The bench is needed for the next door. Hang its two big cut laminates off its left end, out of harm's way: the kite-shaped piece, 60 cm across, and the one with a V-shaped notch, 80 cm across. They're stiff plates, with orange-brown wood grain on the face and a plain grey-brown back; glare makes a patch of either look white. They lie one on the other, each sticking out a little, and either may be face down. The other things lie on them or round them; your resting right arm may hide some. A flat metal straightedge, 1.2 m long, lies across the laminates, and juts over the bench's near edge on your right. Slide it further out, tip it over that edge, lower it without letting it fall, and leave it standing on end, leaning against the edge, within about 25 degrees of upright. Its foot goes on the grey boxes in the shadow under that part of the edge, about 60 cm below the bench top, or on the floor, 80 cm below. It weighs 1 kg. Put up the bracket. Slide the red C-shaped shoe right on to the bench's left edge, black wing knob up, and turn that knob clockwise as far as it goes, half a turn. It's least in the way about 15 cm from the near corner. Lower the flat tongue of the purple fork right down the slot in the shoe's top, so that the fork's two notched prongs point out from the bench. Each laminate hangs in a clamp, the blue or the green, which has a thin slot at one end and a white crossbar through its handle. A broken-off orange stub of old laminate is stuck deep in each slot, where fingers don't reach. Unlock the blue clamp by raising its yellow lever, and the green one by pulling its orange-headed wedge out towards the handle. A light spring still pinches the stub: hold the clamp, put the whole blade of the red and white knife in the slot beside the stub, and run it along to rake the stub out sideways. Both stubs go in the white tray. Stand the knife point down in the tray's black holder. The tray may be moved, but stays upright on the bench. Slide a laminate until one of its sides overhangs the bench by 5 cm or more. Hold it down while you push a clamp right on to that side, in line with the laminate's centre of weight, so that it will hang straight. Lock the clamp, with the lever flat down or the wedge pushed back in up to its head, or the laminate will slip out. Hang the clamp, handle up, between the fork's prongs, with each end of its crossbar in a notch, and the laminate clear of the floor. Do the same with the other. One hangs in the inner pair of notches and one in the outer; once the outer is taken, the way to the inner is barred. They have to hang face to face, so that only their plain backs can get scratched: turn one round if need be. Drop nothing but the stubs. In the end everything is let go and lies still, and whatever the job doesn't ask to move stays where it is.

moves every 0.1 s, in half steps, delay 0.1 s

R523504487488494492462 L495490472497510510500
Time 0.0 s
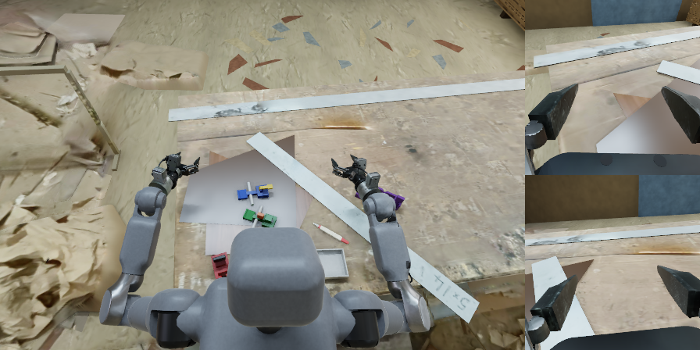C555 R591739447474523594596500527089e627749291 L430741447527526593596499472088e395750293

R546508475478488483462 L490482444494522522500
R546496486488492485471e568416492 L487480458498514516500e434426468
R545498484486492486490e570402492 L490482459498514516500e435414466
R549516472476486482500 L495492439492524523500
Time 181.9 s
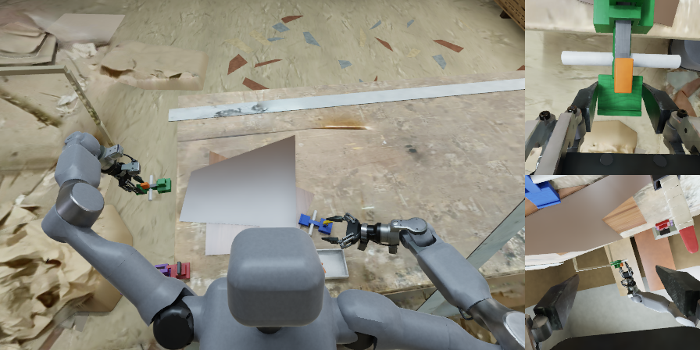C555 R562740363412539526467486407086e648677261 L386752409537593507519500402046e394653326

R503498507497506503500
R501500504
hold
hold
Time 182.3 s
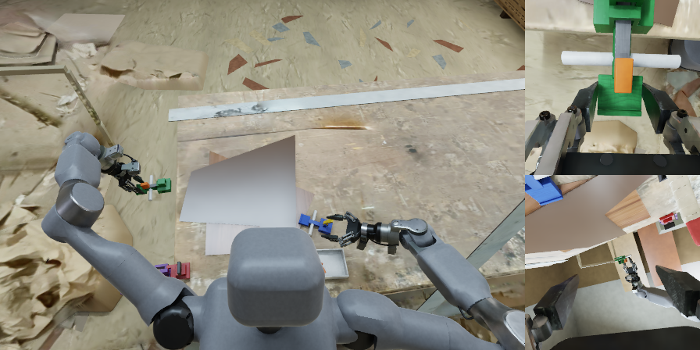C555 R562740364412538527465485408086e648676261 L386752409537593507519500402046e394653326

hold
R505492524495512509500
R508482548490526519500
R514482557489530522500
R513484555489528522500
R515484559489528522500
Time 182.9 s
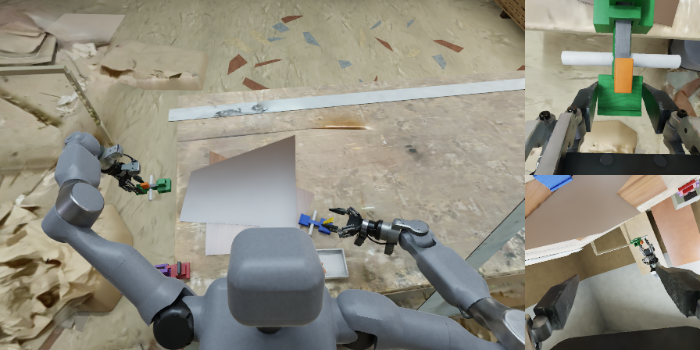C555 R565735375414527543450472418086e648676262 L386752409537593507519500402046e394653326

R517486558489528522500
R519486559489528522500
R520484561489528522500
R518484562489528522500
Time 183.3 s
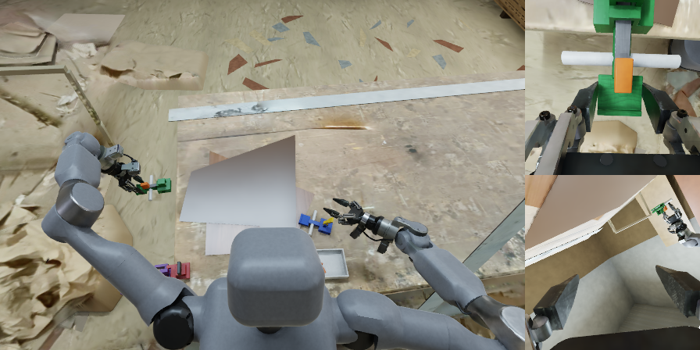C555 R569732388421518559440456433086e649678264 L386752409537593507519500402046e394653326

R518486562487528522500
R517488560487528522500
R517490558488526524500
R514492557488524524500
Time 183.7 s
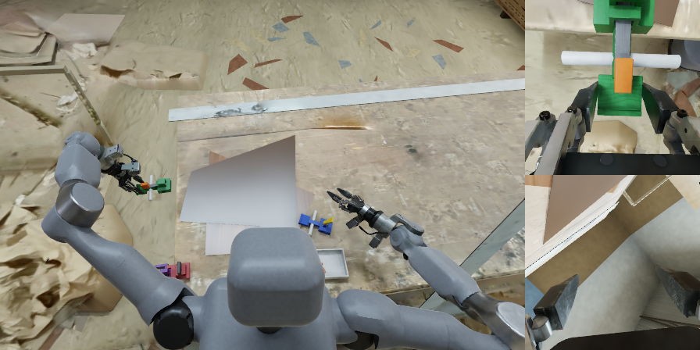C555 R574730401433512573436440452086e650681268 L386752409537593507519500402046e394653326

R513496559485524523500
R512496558486524525500
R511494556488522524500
R510500556486522525500
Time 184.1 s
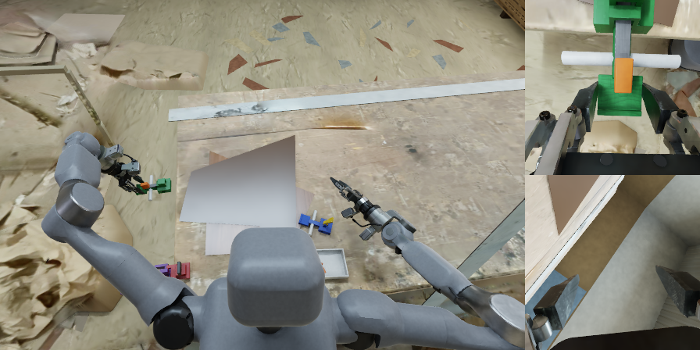C555 R578730413446510583441424471086e651685273 L386752409537593507519500402046e394653326

R511500556484522526500
R509502555485520527500
R509502555487520527500
R508508553484518526500
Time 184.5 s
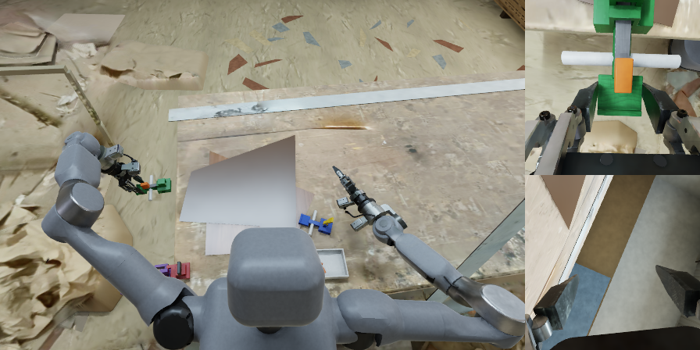C555 R581732424458511590455411490086e651689281 L386752409537593507519500402046e394653326

R505508552483518528500
R505510552483518528500
R500512548485516527500
R499514546485516527500
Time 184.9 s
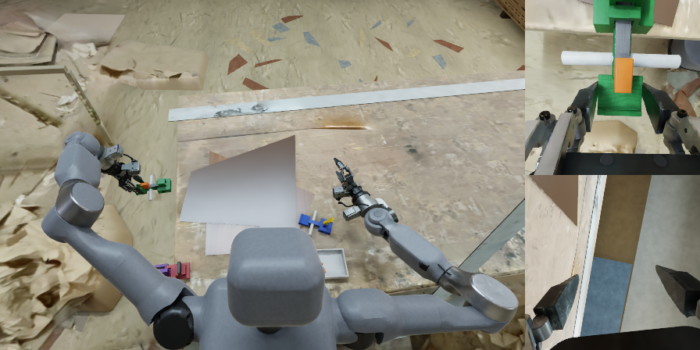C555 R582736434468516593474404507086e650694289 L386752409537593507519500402046e394653326

R496516545483514528500
R494518543482512531500
R493518542482514531500e489538537
R492522540481514529500e488540535
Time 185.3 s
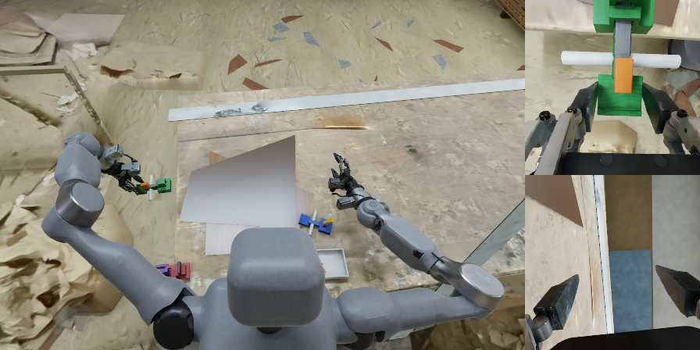C555 R581740442473523594497403523086e649700297 L386752409537593507519500402046e394653326

R489526537482512531500
R491528536482512531500
R491526536482512531500
R488526535482510531500
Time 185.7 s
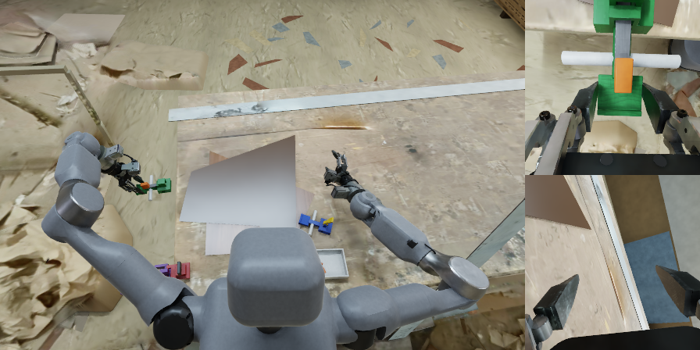C555 R579747449475530592522409536086e646706304 L386752409537593507519500402046e394653326

R487526533482510531500
R487526531483510533500
R486526529483510533500
R485528527482510531500
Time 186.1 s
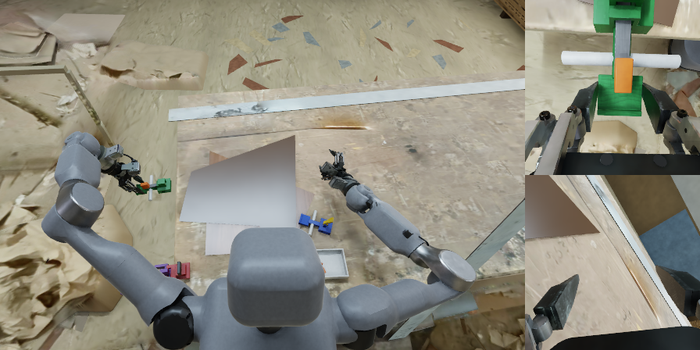C555 R575753455473536589545423545086e643711310 L386752409537593507519500402046e394653326

R482526526482510531500
R480526525483510533500
R481526523483510533500
R480528521483510533500
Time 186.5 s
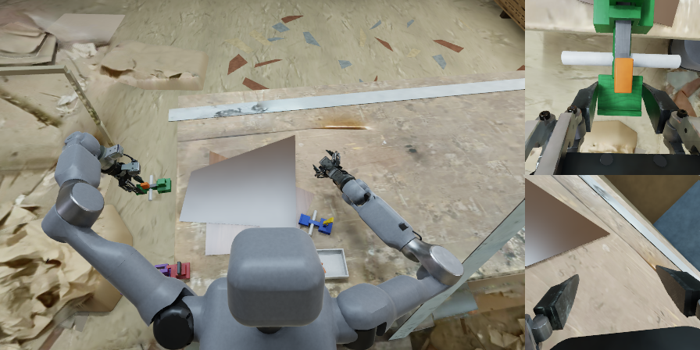C555 R571758459470541586564443550086e639716315 L386752409537593507519500402046e394653326

R480526521483510533500
R478528522483508533500
R478528522484508535500
R491516514490506519500
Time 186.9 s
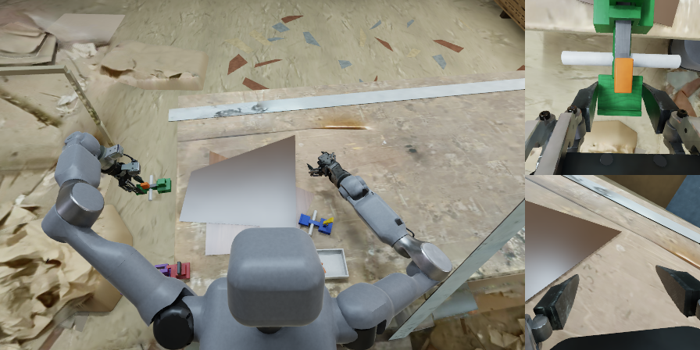C555 R566764463464544582579467552086e635721319 L386752409537593507519500402046e394653326

R492514512493506516500
R488514513491506521500
R486518514488504520500
R495508509494502511500
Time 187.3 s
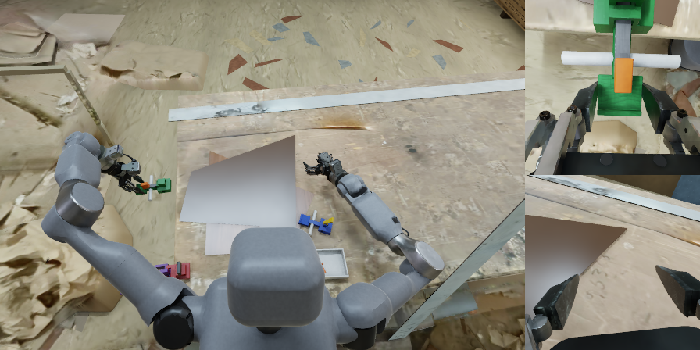C555 R563767465461545580584481551086e632725322 L386752409537593507519500402046e394653326

R497504508496504510500
R495506509496504512500
R493510509494504511500
R492510507494504511500
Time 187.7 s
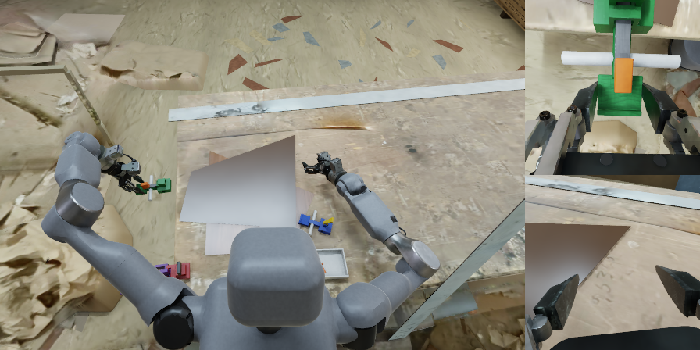C555 R562769466459545580586490550086e630727323 L386752409537593507519500402046e394653326

R492508507494504513500
R494508507496502510500
R500504504
hold
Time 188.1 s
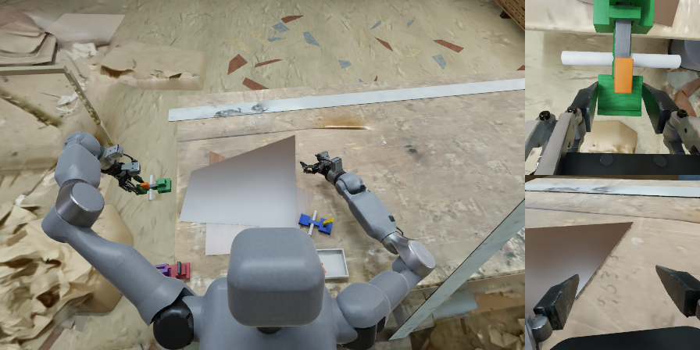C555 R561770467458545579587497549086e628728324 L386752409537593507519500402046e394653326

hold
hold
R499518503487502494500
R499536503478502487500
R496520506486500491500
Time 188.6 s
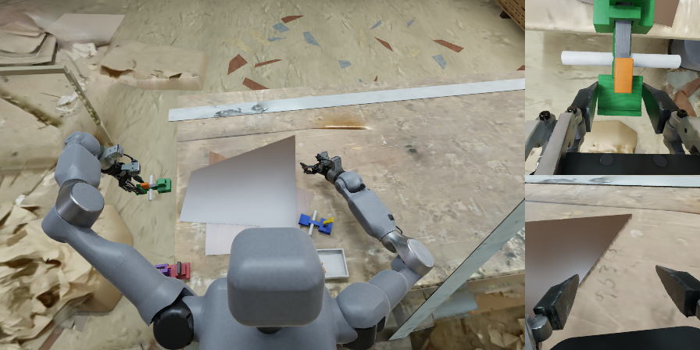C555 R561775467460553575588497548086e627727326 L386752409537593507519500402046e394653326

R500518504488500492500
R503526501486500491500e492474529
R499522503486500491500e493468531
R503516503488500492500
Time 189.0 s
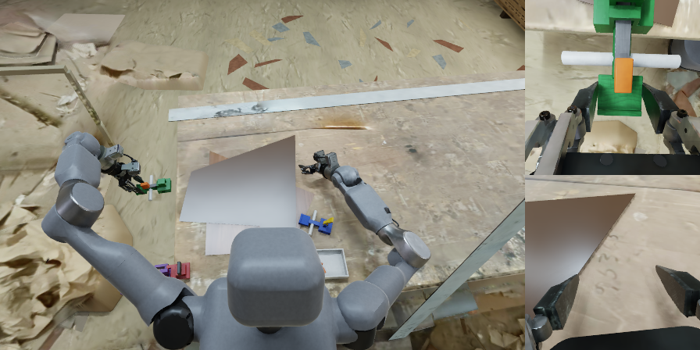C555 R561779467463562569587497549086e625725331 L386752409537593507519500402046e394653326

R501508504493500494500
R501510502
R501514502e502480510
R503516501497500499500e503476512
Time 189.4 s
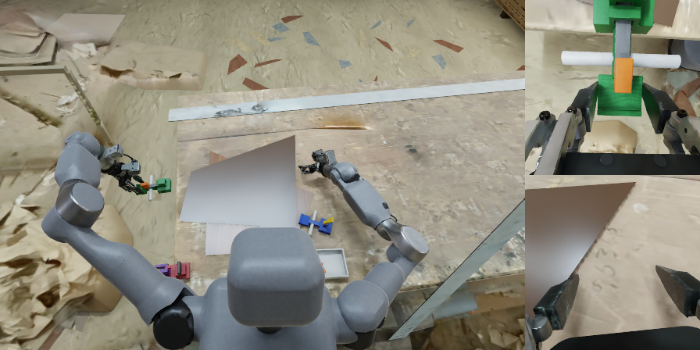C555 R560782468464564567587498549086e624722334 L386752409537593507519500402046e394653326

R507516501
R505506502
hold
hold
